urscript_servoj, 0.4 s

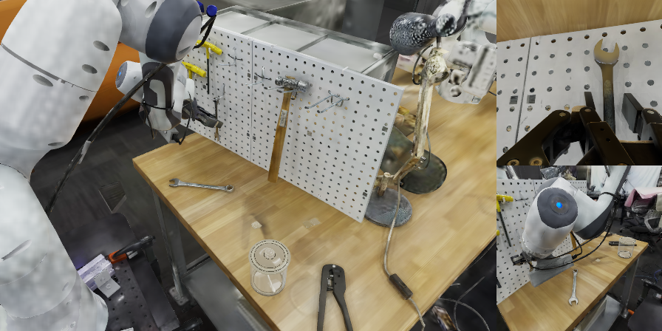R joints 8 44 39 -113 -114 130 126, 545 424 128, 74 1 -67, -2 100 0, 34. Camera 114 -449 756, 41 65 -64, 84 -54 0
servoj([0.1442, 0.7697, 0.6781, -1.9744, -1.9854, 2.2675, 2.2016])
rq_move(156)

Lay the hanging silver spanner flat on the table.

servoj([0.1399, 0.7687, 0.6785, -1.9766, -1.9988, 2.2759, 2.2151])
rq_move(254)
